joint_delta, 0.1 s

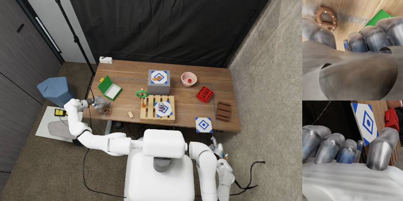R joints -125 -6 39 -123 62 -25 7, 204 -447 65, 90 43 1, -8 15 98, 51, tips -51 -140 220, -55 -210 221, -19 -163 136, 2 -167 131, 22 -172 125. L joints 36 69 23 -53 82 -65 33, 440 499 60, 4 5 -100, 85 -52 1, 76, tips -50 122 216, -54 217 217, -11 152 137, 10 155 132, 31 158 127. Camera -179 42 1379, 48 2 -88, 6 -100 1

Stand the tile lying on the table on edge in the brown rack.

R551495476514529462444499i500499500 L500500500500500500500502t500501500
